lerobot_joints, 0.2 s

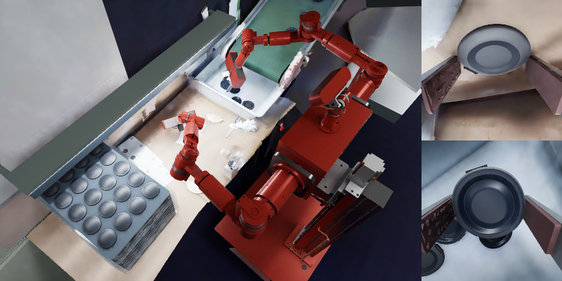R joints 0 83 -14 -46 92 64 -17, 587 -213 95, 30 8 -95, 82 -54 21, 64. L joints 2 96 40 -47 -94 30 141, 662 105 16, 52 -23 -82, 41 91 0, 66. Camera -89 661 1281, 36 -40 -85, -74 -67 0
{"right_j1.pos": 0.4, "right_j2.pos": 83.3, "right_j3.pos": -13.6, "right_j4.pos": -46.3, "right_j5.pos": 91.9, "right_j6.pos": 64.1, "right_j7.pos": -17.0, "right_grip.pos": 69, "left_j1.pos": 1.5, "left_j2.pos": 96.0, "left_j3.pos": 40.3, "left_j4.pos": -46.8, "left_j5.pos": -94.3, "left_j6.pos": 29.9, "left_j7.pos": 140.9, "left_grip.pos": 70}

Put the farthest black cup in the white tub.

{"right_j1.pos": -0.8, "right_j2.pos": 83.7, "right_j3.pos": -13.8, "right_j4.pos": -45.4, "right_j5.pos": 91.4, "right_j6.pos": 63.3, "right_j7.pos": -16.6, "right_grip.pos": 57, "left_j1.pos": 1.5, "left_j2.pos": 95.8, "left_j3.pos": 40.5, "left_j4.pos": -47.2, "left_j5.pos": -93.8, "left_j6.pos": 29.6, "left_j7.pos": 140.1, "left_grip.pos": 61}
